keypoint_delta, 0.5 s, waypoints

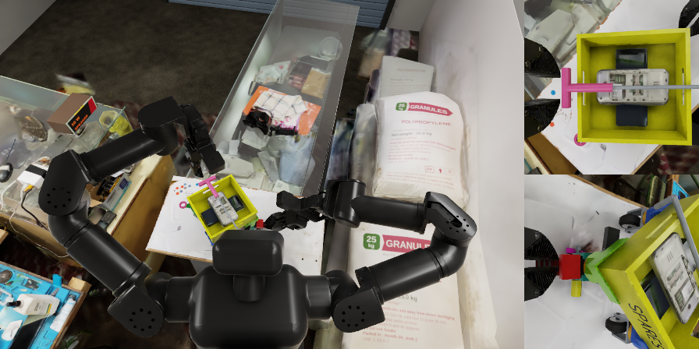R 52 1029 457, -65 75 7, 7 -3 100, 6. L -164 851 569, -1 100 3, -85 1 -52, 25. Camera 1091, 2 84 55, 100 -3 0

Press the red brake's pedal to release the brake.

R524444498499502473502499530 L500500500496500497504500502
